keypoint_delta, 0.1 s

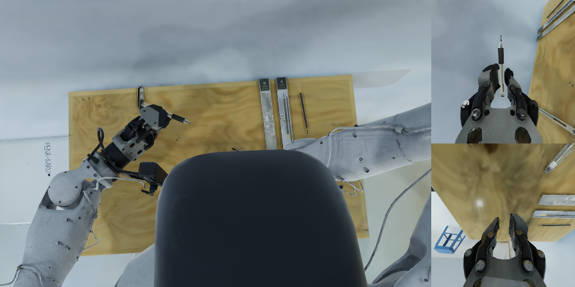R 171 1218 105, 0 100 0, -13 0 99, 21. L -111 1108 231, 75 -5 66, 28 93 -24, 10. Camera 1259, 0 99 15, 100 0 0

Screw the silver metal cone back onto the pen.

R535496491501501496501501505 L500500500497491502503509498
